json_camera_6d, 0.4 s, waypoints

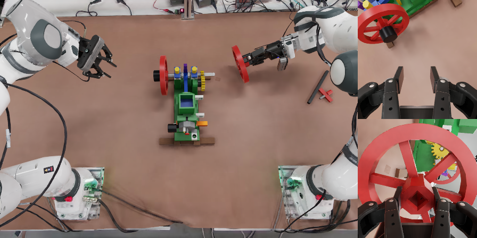R 323 -278 1053, -91 32 26, -32 -12 -94, 45. L -275 -195 861, 45 30 84, -46 89 -7, 43. Camera 1042, -3 -33 -94
{"right": {"position": [0.323, -0.278, 1.053], "rotation": [0.269, 0.939, -0.214, -0.315, -0.125, -0.941], "gripper": 0.045}, "left": {"position": [-0.275, -0.195, 0.861], "rotation": [0.770, 0.353, -0.531, -0.456, 0.887, -0.071], "gripper": 0.043}}

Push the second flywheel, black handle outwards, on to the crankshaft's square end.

{"right": {"position": [0.302, -0.251, 1.014], "rotation": [0.080, 0.851, -0.519, -0.187, -0.499, -0.846], "gripper": 0.005}, "left": {"position": [-0.275, -0.195, 0.861], "rotation": [0.770, 0.353, -0.531, -0.456, 0.887, -0.071], "gripper": 0.043}}
